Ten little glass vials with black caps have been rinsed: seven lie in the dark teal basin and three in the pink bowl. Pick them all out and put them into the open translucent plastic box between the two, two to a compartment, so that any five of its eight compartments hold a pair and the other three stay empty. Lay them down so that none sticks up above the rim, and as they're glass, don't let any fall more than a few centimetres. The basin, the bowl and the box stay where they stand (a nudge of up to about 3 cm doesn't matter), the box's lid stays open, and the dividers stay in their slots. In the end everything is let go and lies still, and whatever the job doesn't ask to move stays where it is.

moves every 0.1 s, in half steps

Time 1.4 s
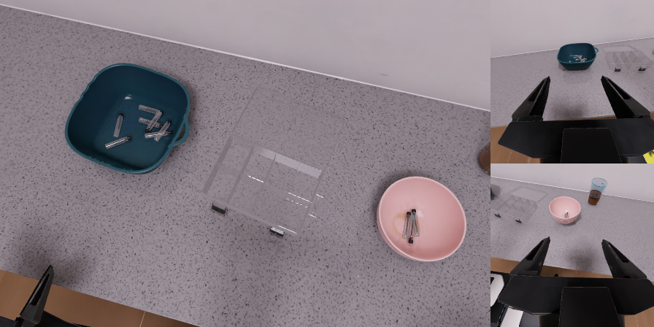C569 R574642229513541590599495488094 L419646267529517594595508470095

R502492513493500502500 L503486510491500501500
R503488527486498504500 L506474519484500503500
R504492561470498506500 L515468548466500505500
R502504590456496510500 L522470569452500509500
R498536614450496510500 L530502600447498511500
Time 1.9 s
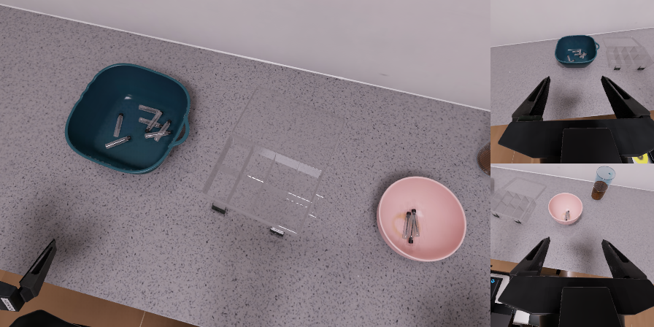C569 R575639239510555583599498489094 L422640275528536589595506468095

R491564622449492507500 L541532617449500512500
R495578621447494505500 L558556618447508511500
R495574621451496506500 L543556624452498510500
R494570625456496504500 L544548626459498509500
R493574621457494502500 L546544627461500509500
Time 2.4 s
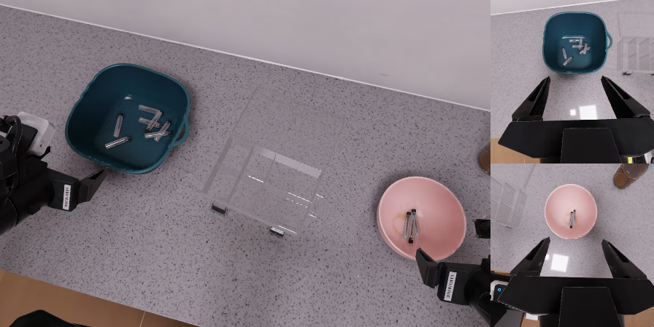C569 R574652270503581558600500494094 L432649304523569568594502467095

R494570606461494501500 L546544627462500510500
R495564592468496501500 L546548627464498511500
R494546559477496500500 L542548610469498510500
R495532538485496501500 L538544596471498509500
R495516515492498499500 L525532566481498506500
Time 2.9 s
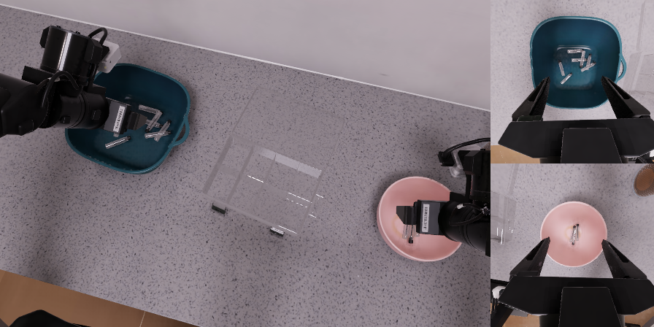C569 R573664290501592538600500497094 L442659332515588544594501467095

R499506504 L517518547490500503500
R498502495 L509510518493500502500
L503502510
hold
hold
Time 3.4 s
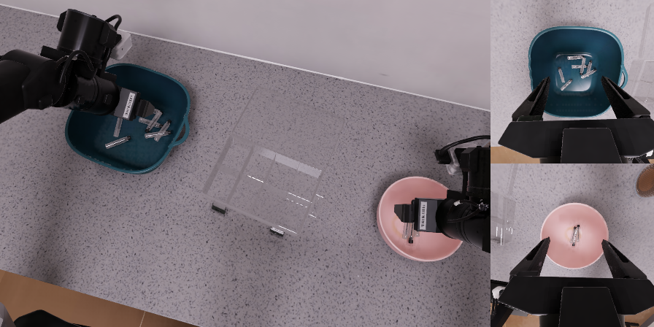C569 R573665291501593537600500497094 L445662338513591540594501467095

hold
hold
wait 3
R502514501489506500460 L492510499496496501460
R503526499479512499460 L483520500492492504460
R504552501463518497460 L466548501482482509460
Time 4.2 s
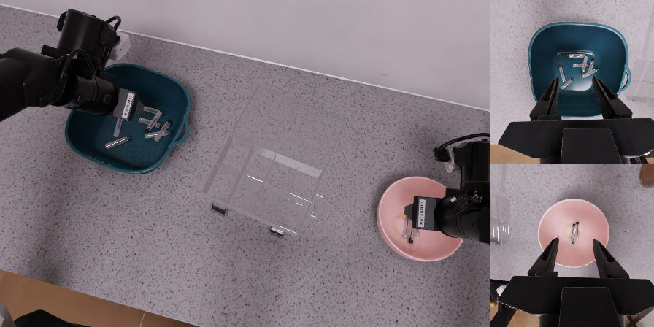C569 R573667290504596528600499491055 L443664337511592537596501471056

R503570499449522499460 L453568500472474513460
R503564503458516500466 L455576501471474515470
R503550503471510498483 L461572501474478514486
R501526503487506500500 L478550501481486510500
R499510504 L489534502489490507500
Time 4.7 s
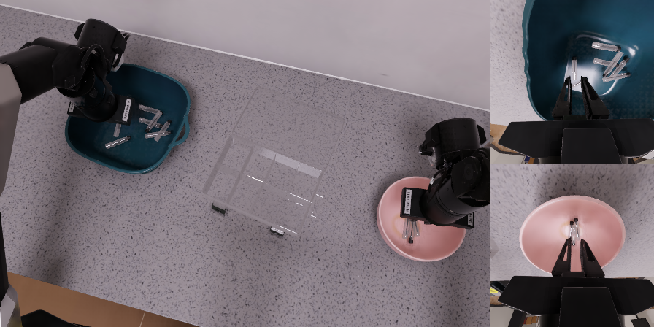C569 R574677289506600502598494481015 L434679337496598518599506487020

L497516501495494502500
hold
hold
hold
hold
R499514502 L497512501
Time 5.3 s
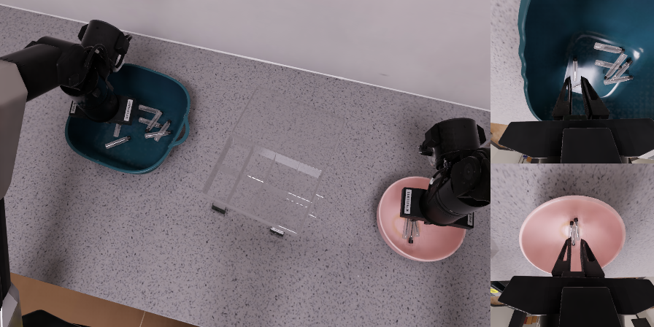C569 R574677290506600503598495481015 L434680337495598517599507489020

R500528500 L497526503
R503538499 L495536502
R503540497 L493542502
R503530499 L496532501
R503522497 L498522499
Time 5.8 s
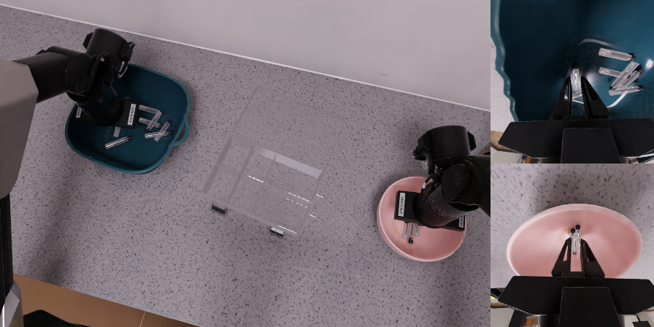C569 R574684290506600503598495481015 L434687338495598517599507490020

R503512499 L498512499
R503508499 L498506499
R503504499499500502485 L498504499500502500480
R503504499499500502485 L499502497500502500480
R503502499498500499493 L499502497498502499492
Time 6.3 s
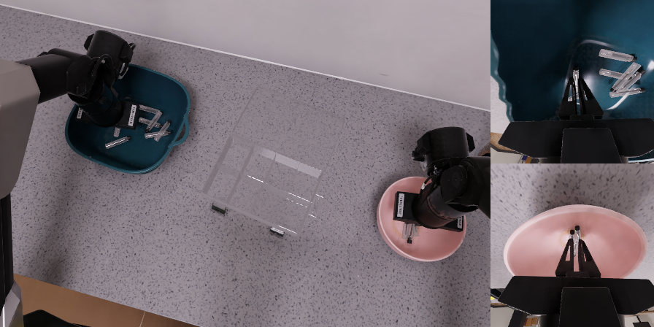C569 R574685290505600503598495481008 L434688339495598517599507489008

R503502499498500499493 L497502497497502501492
R501488498499500502493 L501482496500500500492
R498472499 L506464494
R497460501 L539436480501504496492
R496454505 L568414469502508494492
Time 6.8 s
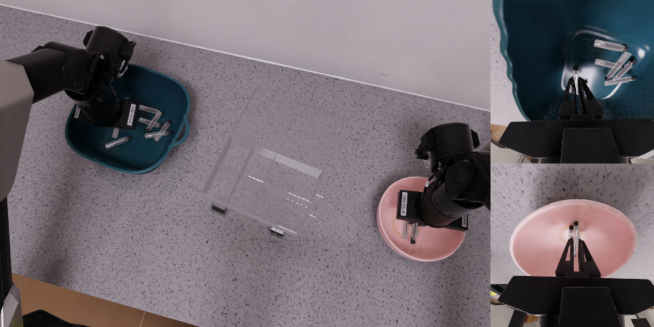C569 R574681290505600501598495481008 L437681335495599515599506488008

R497468503 L596408456501514492492
R497484503 L607412451500514489492
R497494501 L616434443497516490492
R496494499 L623452440497516490492
R498494499 L627478435497516490492
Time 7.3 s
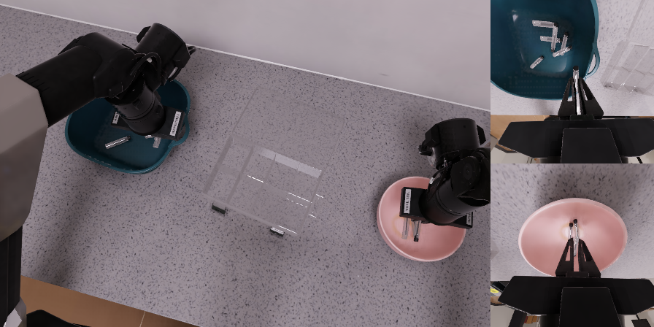C569 R574678290505600502598495481008 L460665323503599513598500479008

R498496499 L630496432497516490492
L626512432497516490492
L623520435497516490492
L616528437497514490492
L613536438499514491492
